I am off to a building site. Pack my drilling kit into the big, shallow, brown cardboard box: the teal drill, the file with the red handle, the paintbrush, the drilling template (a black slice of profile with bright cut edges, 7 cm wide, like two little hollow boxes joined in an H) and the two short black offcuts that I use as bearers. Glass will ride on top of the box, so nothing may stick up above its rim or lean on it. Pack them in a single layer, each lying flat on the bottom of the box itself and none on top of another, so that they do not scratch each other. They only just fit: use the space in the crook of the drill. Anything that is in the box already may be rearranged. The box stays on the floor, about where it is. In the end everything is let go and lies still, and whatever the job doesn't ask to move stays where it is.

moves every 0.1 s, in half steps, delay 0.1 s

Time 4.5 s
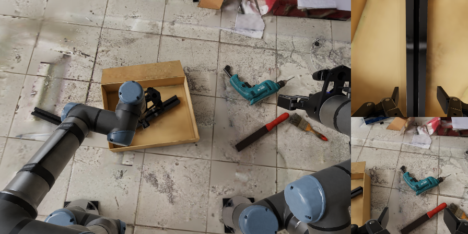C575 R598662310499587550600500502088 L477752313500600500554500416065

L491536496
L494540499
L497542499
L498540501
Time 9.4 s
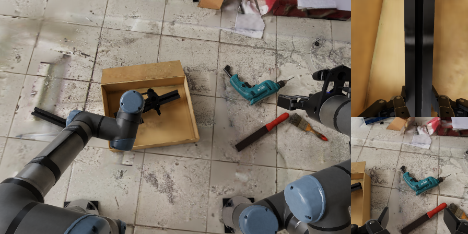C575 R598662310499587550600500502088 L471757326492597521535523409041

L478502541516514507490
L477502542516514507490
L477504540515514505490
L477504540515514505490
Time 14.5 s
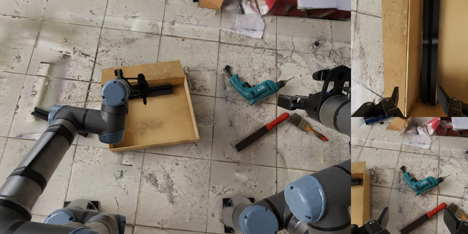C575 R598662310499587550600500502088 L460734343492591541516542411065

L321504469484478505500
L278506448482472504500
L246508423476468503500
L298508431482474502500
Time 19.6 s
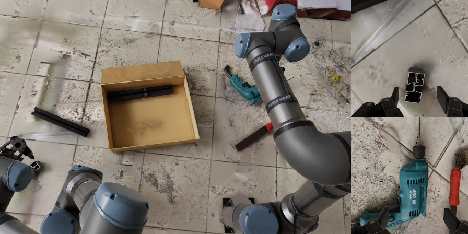C575 R613736357516594469542465416088 L371746264500600500574500433065

hold
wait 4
R500510496
R502522492
R503534489
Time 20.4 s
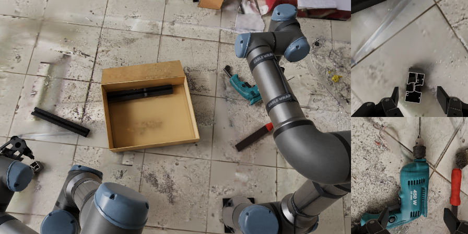C575 R613737357516594469541465416088 L371746264500600500574500433065

R506540487
R505544485
R507546484
R507548484
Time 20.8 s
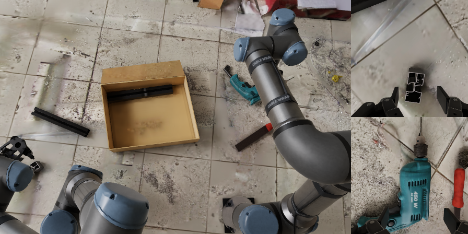C575 R614742356515594469541465416088 L371746264500600500574500433065

R504536488
R506538487
R506538487
R508540486
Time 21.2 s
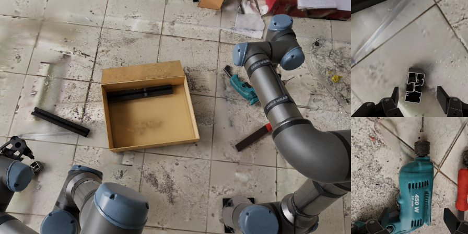C575 R614747354515594469541465416088 L371746264500600500574500433065

R508544486
R508540486
R508542486
R508542483
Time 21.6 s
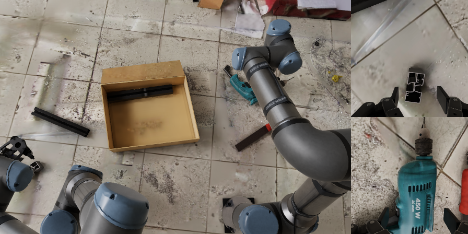C575 R615752353515594469541465416088 L371746264500600500574500433065

R508544483
R508546483
R508542486
R508540486
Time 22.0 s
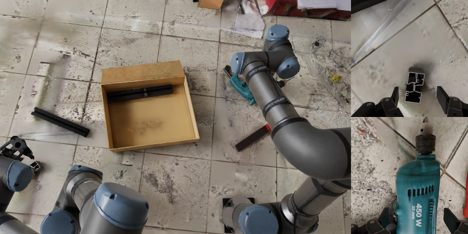C575 R616757351515594469541465416088 L371746264500600500574500433065

R508538486
R507532489
R505526490
R505520492
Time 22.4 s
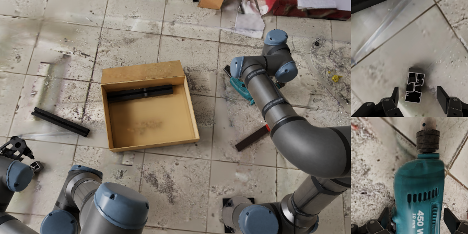C575 R617761349515594469541465416088 L371746264500600500574500433065

R503514493
R502508496
R501504497
R502502499497500499460
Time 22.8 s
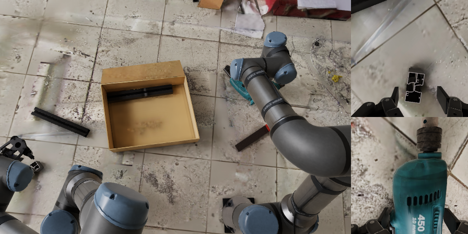C575 R617763349515594469541465416088 L371746264500600500574500433065

R502500499497500499460
R502500499499500498460
hold
R500498500500500500460
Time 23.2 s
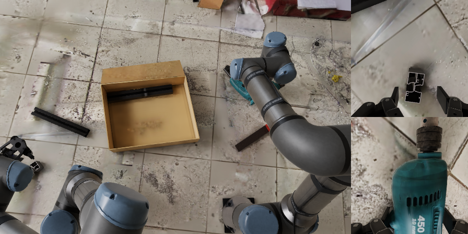C575 R617763349516593468541464416079 L371746264500600500574500433065

R500498500500500500460
R498492501500500500460
R498488501500500500460
R498464501
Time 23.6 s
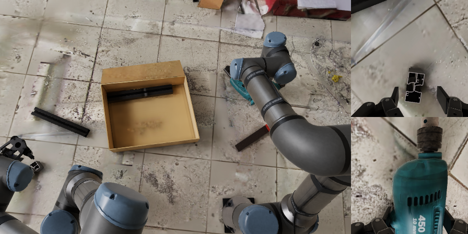C575 R617763348516593467541464416079 L371746264500600500574500433065

R499442503
R479418496503490501490
R460404489503480501490
R444394481503472501490
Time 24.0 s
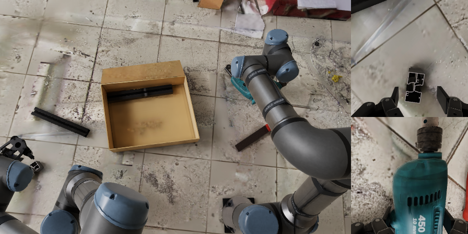C575 R616756348517593468543464417079 L371746264500600500574500433065

R432390476501466502490
R426390471501464502490
R423390470500462500490
R434406473500468500490
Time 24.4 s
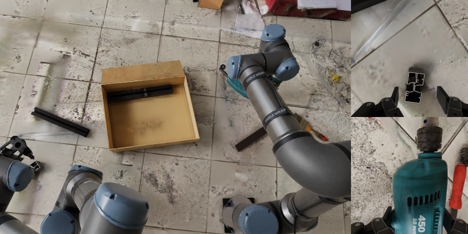C575 R608743345521593471554464424079 L371746264500600500574500433065

R444422478500474500490
R462444484500482500490
R474462488501488502490
R484476493501492502490
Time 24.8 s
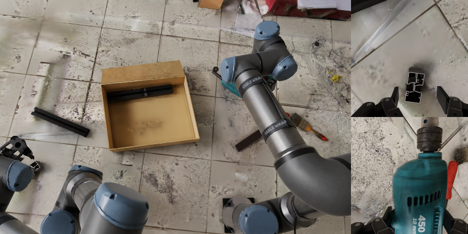C575 R602735343524593473561464430079 L371746264500600500574500433065

R491486496
R494492499
R496494498
R497496499
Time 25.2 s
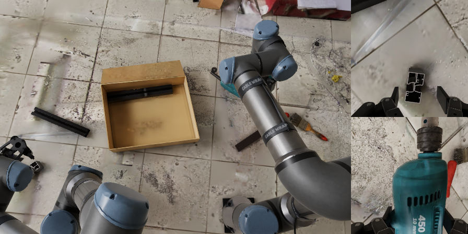C575 R601733342524593473563464431079 L371746264500600500574500433065

R497496499
hold
hold
hold
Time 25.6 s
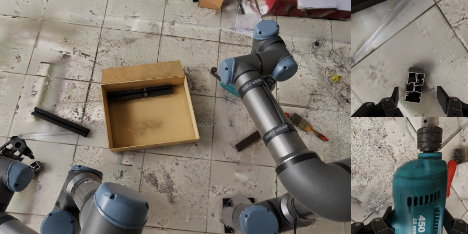C575 R600733342524594474563465431079 L371746264500600500574500433065

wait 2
R487502501500496500490
R447504497500486500490
R387506492500472500490
R323508479500456500490
R264510459502440499490
R301508462502450499490
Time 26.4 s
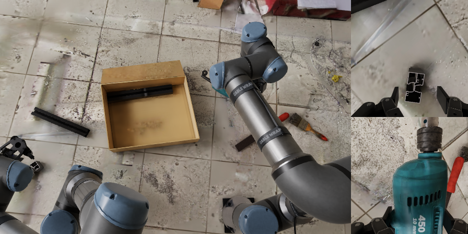C575 R585733341527594477572465440079 L371746264500600500574500433065

R273512440502442499490
R258514416500434500490
R305512427500446500490
R291512403500440500490
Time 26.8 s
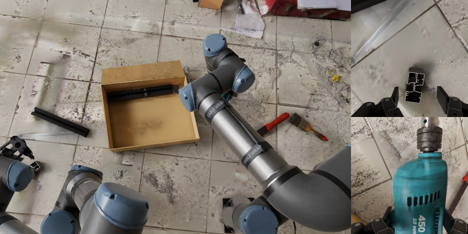C575 R557735333532594485584465459079 L371746264500600500574500433065

R294512387500438500490
R298512373500436500490
R319512374500442500490
R362510394500454500490
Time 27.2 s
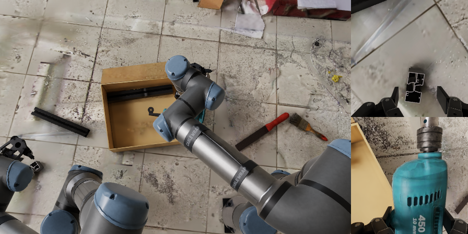C575 R533736320534594493592465482079 L371746264500600500574500433065

R411508428500468500490
R450504456500482500490
R475502478502490499490
R488502488
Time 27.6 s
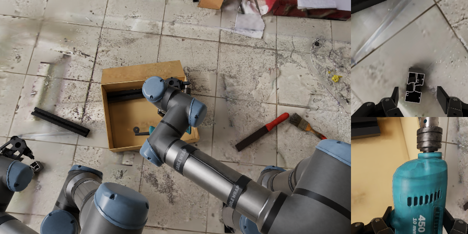C575 R522737312535594497593465494079 L371746264500600500574500433065

R495500496
hold
hold
hold
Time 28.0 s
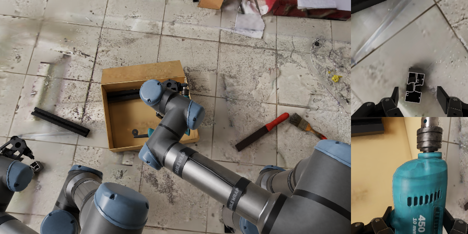C575 R522737311535594498593465495079 L371746264500600500574500433065

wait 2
R501510502
R500520504
R500532504
R502542503
R501548502
